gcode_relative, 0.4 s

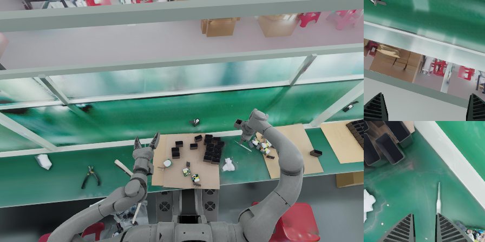R 547 -371 119, 0 -1 -100, 81 -58 1, 30. L 475 230 371, 94 0 -35, -10 95 -28, 119. Camera 39 36 1324, 49 0 -87, 0 -100 0

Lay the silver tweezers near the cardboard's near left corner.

T1 G91 G1 X6.5 Y-34.8 Z-4.2 A-0.2 B0.2 C-0.2 S31.3
